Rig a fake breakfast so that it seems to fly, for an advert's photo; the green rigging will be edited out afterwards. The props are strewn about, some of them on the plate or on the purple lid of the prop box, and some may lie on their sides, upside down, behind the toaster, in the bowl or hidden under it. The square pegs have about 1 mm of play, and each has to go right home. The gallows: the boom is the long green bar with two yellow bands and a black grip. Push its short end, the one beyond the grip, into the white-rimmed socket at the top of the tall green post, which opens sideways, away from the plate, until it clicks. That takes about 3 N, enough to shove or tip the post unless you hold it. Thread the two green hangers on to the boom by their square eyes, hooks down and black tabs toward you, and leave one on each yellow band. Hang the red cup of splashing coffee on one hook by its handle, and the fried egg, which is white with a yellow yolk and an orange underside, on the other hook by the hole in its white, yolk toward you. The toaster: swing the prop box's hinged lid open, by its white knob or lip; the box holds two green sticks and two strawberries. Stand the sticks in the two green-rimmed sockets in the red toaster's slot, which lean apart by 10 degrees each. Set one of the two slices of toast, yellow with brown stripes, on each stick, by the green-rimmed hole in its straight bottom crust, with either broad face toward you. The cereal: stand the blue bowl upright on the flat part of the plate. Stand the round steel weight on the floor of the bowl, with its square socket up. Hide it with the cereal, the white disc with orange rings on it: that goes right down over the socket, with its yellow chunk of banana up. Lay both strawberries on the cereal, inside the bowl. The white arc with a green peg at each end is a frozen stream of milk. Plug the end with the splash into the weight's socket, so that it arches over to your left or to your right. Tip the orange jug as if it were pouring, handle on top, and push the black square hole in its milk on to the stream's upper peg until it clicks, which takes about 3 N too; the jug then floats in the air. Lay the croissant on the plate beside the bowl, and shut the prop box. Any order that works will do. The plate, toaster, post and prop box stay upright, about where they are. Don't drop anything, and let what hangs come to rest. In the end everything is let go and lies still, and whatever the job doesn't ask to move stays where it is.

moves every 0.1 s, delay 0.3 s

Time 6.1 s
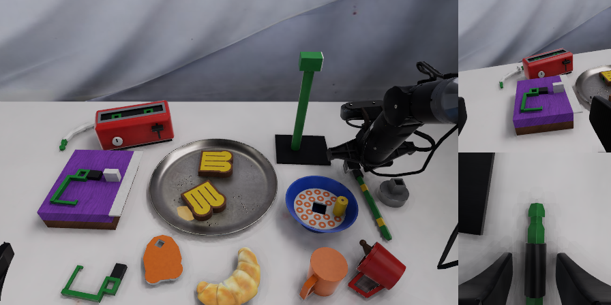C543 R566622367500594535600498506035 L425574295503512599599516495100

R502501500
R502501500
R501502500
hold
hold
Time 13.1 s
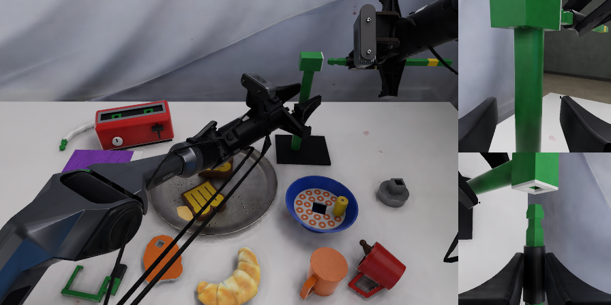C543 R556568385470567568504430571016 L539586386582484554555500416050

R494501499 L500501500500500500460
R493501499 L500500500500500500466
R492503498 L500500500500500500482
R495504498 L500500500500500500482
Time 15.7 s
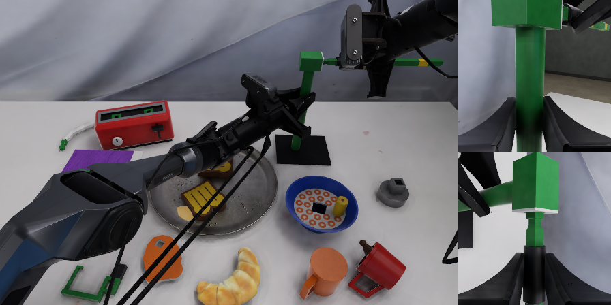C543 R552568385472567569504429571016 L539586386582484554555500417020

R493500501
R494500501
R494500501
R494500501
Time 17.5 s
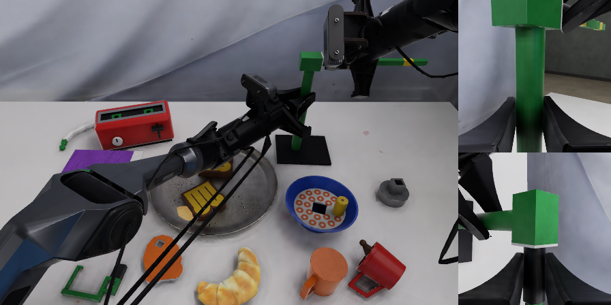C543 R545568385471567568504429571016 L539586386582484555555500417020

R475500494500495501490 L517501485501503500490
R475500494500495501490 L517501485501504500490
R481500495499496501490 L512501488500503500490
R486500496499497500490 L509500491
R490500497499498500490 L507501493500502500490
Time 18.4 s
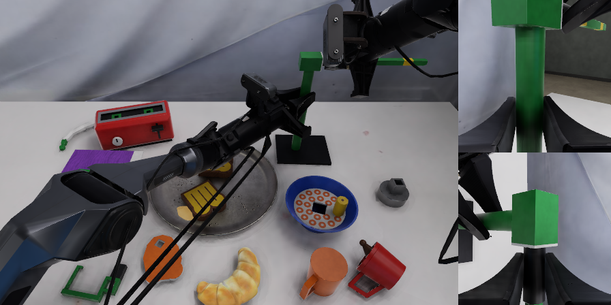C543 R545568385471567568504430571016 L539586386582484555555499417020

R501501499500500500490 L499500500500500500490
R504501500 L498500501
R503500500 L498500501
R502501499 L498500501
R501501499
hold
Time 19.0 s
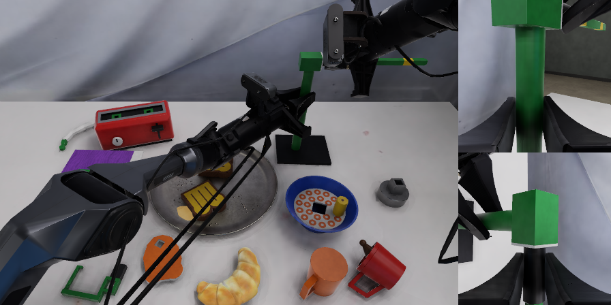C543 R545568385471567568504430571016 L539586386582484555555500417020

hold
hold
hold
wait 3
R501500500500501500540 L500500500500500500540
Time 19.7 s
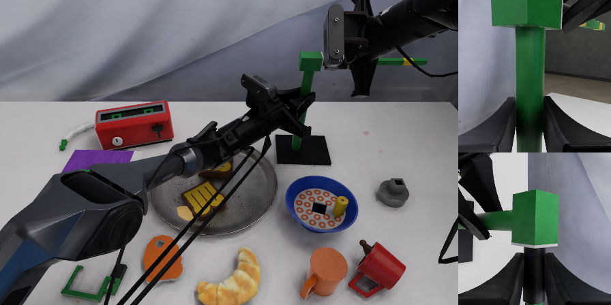C543 R545568385470567568504430571016 L539586386582484555555500417020

R501500500500501500540 L500500500500500500540
R501500500500501500536 L500500500500500500537
R501500500500501500516 L499499500500499499517
R504493494 L492502495501500500500
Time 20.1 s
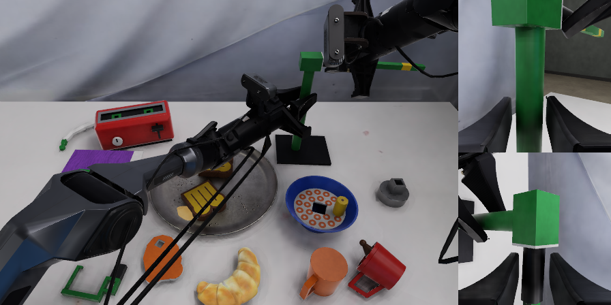C543 R545568385470567568504430571045 L539586386582485554555499416047

R507487487 L484504491
R508482482 L478501488
R510482480 L474494489502499498500
R513486476498501501500 L473489492501497498500
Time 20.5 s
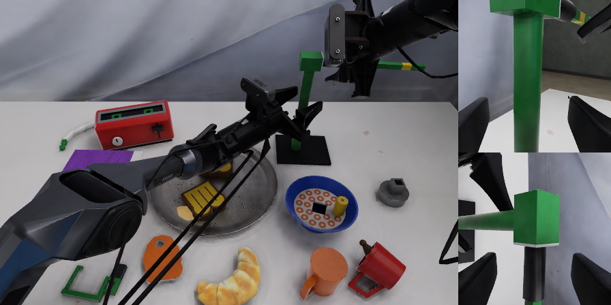C543 R546566384470567568505430571060 L538590384583487554554499416063

R516490474496501502500 L473487494499496498500
R523500458491505510500 L467487505491491499500
R528507444487508518500 L461487514483486500500
R527511429485512527500 L448490520473480500500
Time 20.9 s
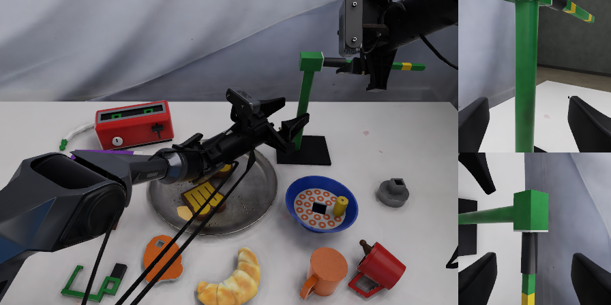C543 R549560377470566569506429571060 L530591380583488555555497416063

R522511422486513532500 L437495522464475499500
R512509418489515537500 L428502513460472498500
R505508416492517540500 L423506504458470497500
R496506421497519543500 L422511488459470496500
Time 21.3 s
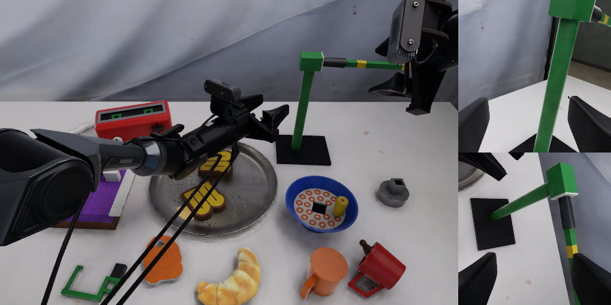C543 R559561355462567564533445577060 L516588383572505569569479430063

R491504427501520544500 L421514477459469494500
R490502445505518538500 L425516464462469494500
R491500460508516531500 L428517456463470493500
R494498480506509518500 L434517447466471494500
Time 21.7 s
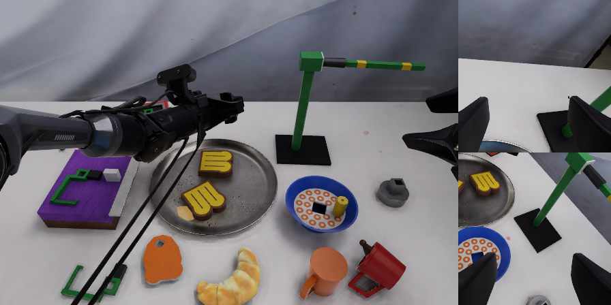C543 R561564327452551571571475566060 L491591381547538580584453473063

R496497492504504509500 L438517441467472493500
R498496499502500503500 L443517436469472494500
R498497500 L447517432470474495500
R499498500 L453519429470474495500
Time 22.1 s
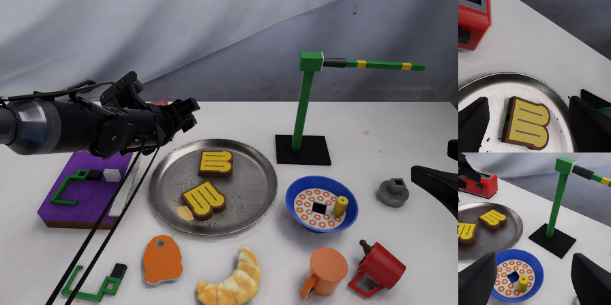C543 R559565317453534581584491553060 L469595365525566571580445523063

R499498499 L456521427470473495500
R498498499 L461524424469471495500
R498499500 L464526422469470496500
L468526419468469497500
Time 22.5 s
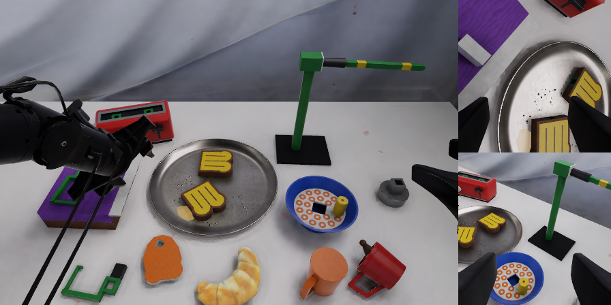C543 R559565317453534582585491552060 L454600345512583554568453556063

L471525417467468497500
L478519427471472498500
L484513437475476499500
L492506460484485499500
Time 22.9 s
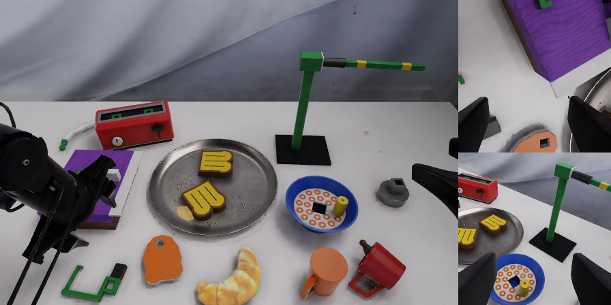C543 R559564317452533581584491553060 L442609317501598522538479590063

L496502478491492500500
L499500489495497500500
L499500493497499500500
L499500493
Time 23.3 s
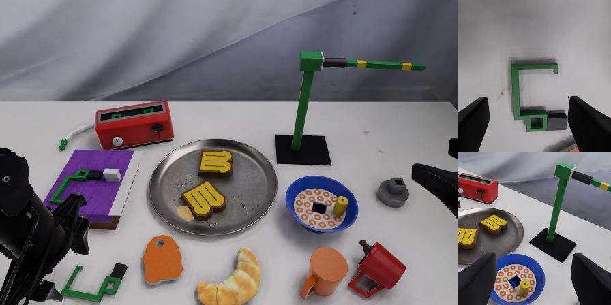C543 R559564317452533581584491553060 L438612304500600504520496598063

L499500494
L499500494
L500500496
L500500498
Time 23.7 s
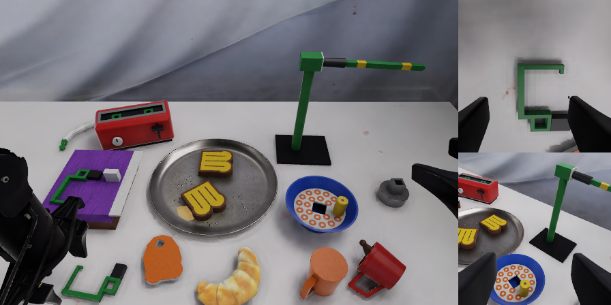C543 R559564317452533581584491553060 L438612303500600502518498598063

hold
hold
hold
L500500500500500500461
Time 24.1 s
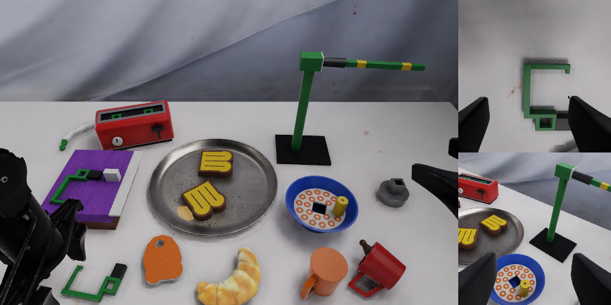C543 R559564317452533581584491553060 L438612302500600501518499598063

L500500500500500500461
L500500500500500500476
L500500500500500500495
hold
hold
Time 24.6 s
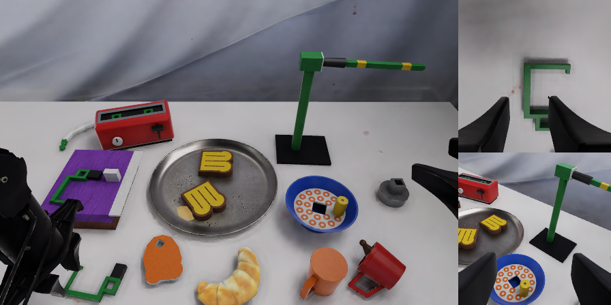C543 R559564317452533581584491553060 L438612302500600501518499598028

hold
L500509499
L500517499
L500521501
L501519504501501499500
L501516504
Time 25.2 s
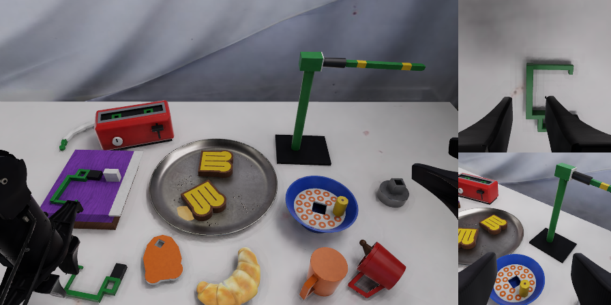C543 R559564317452533581584491553060 L437613300499600499518501598026

L501514504
L501513503
L501513504
L501512503
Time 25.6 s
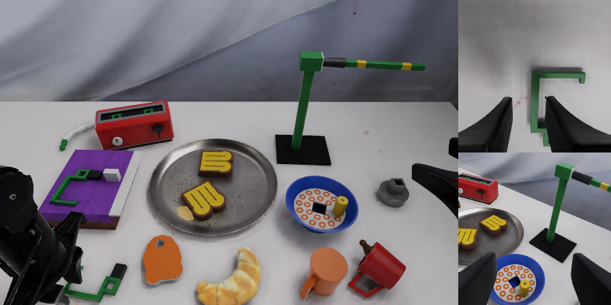C543 R559564317452533581584491553060 L437618300500600499518501598026

L501512503
L501511503
L501508503
L501505503
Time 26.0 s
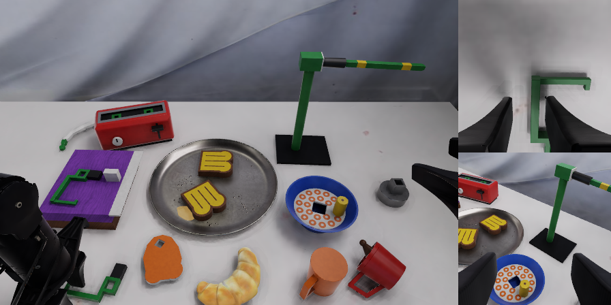C543 R559564317452533581584491553060 L437621300500600499518501598026

L501504503
L501504503
L501504503
L501502502
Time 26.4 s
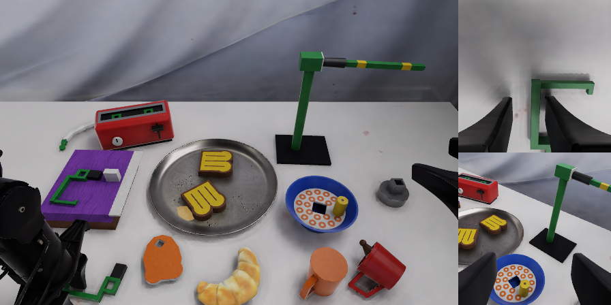C543 R559564317452533581584491553060 L437622300500600499518501598026

hold
hold
hold
hold
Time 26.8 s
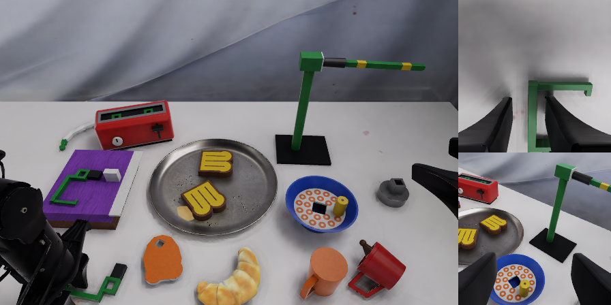C543 R559564317452533581584491553060 L437623301500600500518500598026

R497496504495501509467 L500500500500500500474
R495491509490502517467 L500500500500500500474
R491486516482504530481 L500500500500500500489
R489484521475505538500 L500500500500500500495
R487485524470506542500 L500486501500500500495
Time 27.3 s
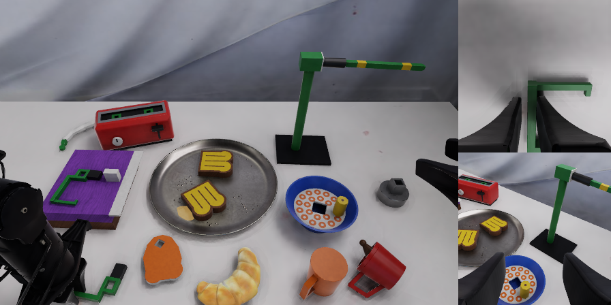C543 R559563317451532581585495553038 L437623301500600500518500598009

R485486526468506542500 L500473502500500500495
R482488526466506541500 L504468508503502499495
R480490526465506541500 L507470513506503498495
R478491526464506539500 L517468534516508496495
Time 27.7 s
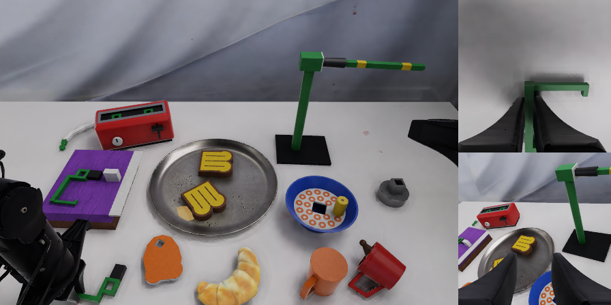C543 R555558324442532575579542544028 L438622301500600500518500598006

R477493526463506538500 L527464554524512493495
R474494525461506536500 L537459569532516492495
R472495525460506535500 L542455577538517491495
R470497524459506534500 L545451577541517491495
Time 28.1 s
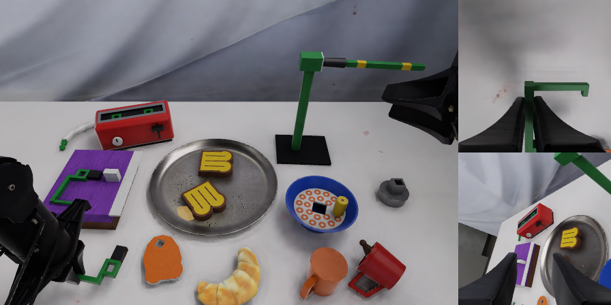C543 R546554334431531565547588508028 L441612309504599511525489596006

R469499524458505532500 L546449575542516492495
R466501523456505530500 L545443571544515493495
R463502522455505529500 L544439568545514494495
R460504518454505528500 L542430561547512496495
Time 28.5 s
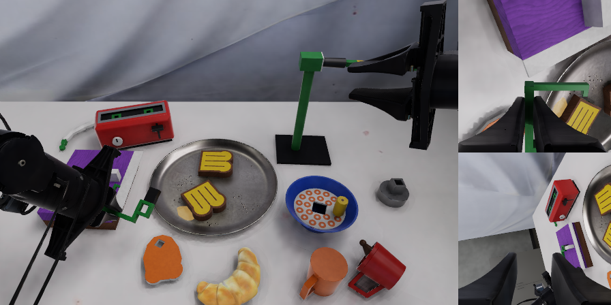C543 R537552341423530556515594469028 L453602329517589543537454581006

R459506516454505526500 L540422556548510496495
R457507515453505524500 L532426542543507497495
R456507514452505523500 L525432531537504498495
R454509512451505521500 L515454518524502499495
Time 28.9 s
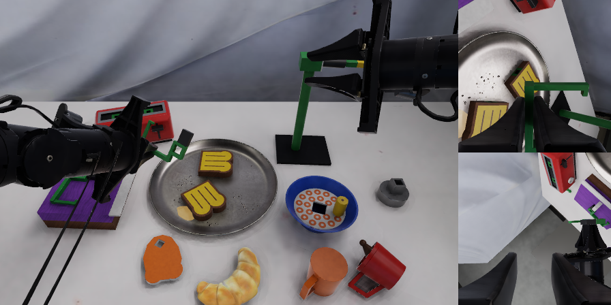C543 R522553348415530544482561423028 L468583352531554578544419538006

R452511509450505520500 L508471510513501499495
R458511506457505516500 L504484505506501499495
R465509504463504512500 L504488503504501499495
R480506503478503507500 L503488502504501499495
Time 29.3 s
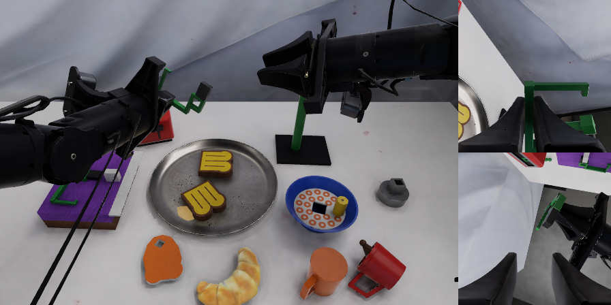C543 R509555352410529534470515406028 L473570360535530589544411513006

R491503503488503503500 L503487502504501499495
R498502502496502501500 L503488502504501499495
R501501502 L502491501
R501502502 L501495500
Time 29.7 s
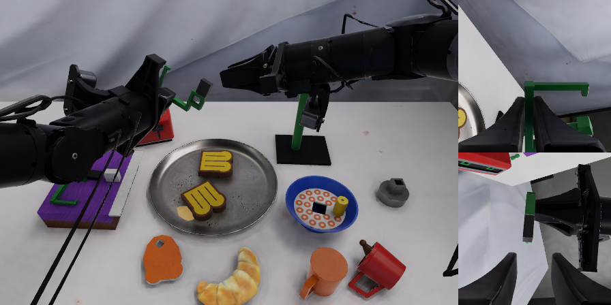C543 R497557352408529525467476409028 L473569360535528589544411511006

R501502502 L501497500
R501502502
R501502501
hold
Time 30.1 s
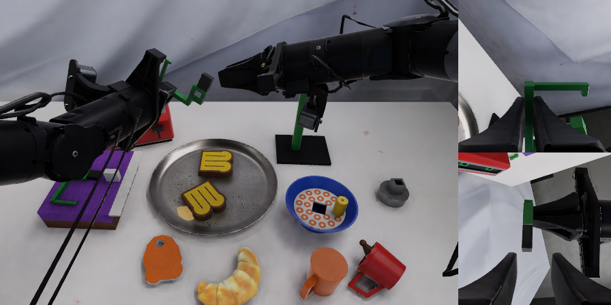C543 R497557353408529526467476409028 L474567361535526590543410509006

hold
R493505503
R487507507499500499500
R484508509
R486504507
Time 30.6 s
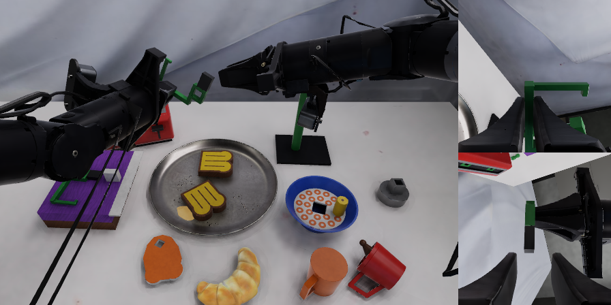C543 R497557353408529527466475409028 L474567361535526590543410509006

R488502505
R490500504
R490499503
R490499503
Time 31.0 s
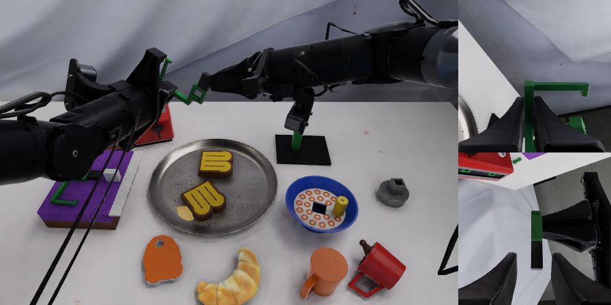C543 R493561356408530527465473410028 L474567361536526590543410509006

R490499503
R490498503
R493498502
R496497502
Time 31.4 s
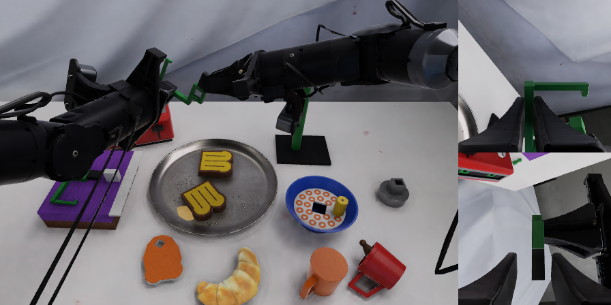C543 R490562357409531527465474410028 L474567361536526590543410508006

R498497501
R498496501
R498496501
R498496501
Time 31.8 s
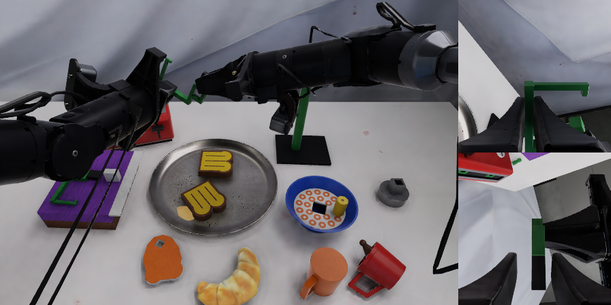C543 R488563357409531527465474410028 L474567361536526590543410508006

R499497500
hold
hold
hold
R500499500500500500472
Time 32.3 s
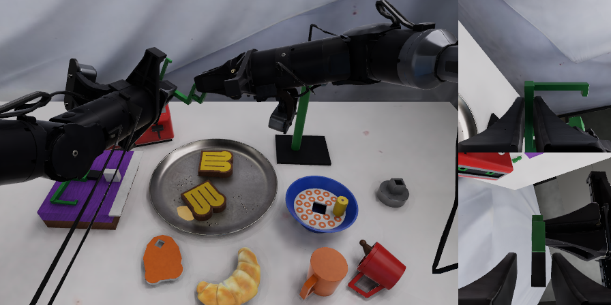C543 R488562357408530527465474410028 L474567361536526590543410508006

R500499500500500500472
R500499500500500500487
R501500501500500500491
R501500501500500500491
R501500501500500500491
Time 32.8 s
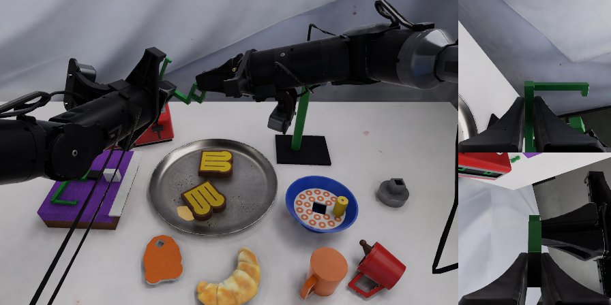C543 R488562357408530526466474410009 L474567361535526590543410508006

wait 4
L500501499500500500516
L500501499500500500516
L495498488499500500511
L489495477
L484497470498499501500
L483501469497499502500
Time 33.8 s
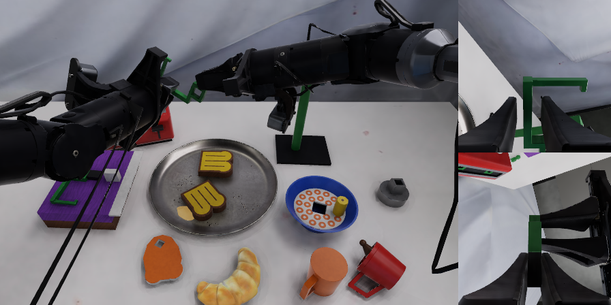C543 R488562357408530526466474410009 L474566360536525590543410508020

L478509477496497505500
L474514485495496507500
R510490493507498495491 L454528489490494517500
R520479487514497490491 L436541489485493526500
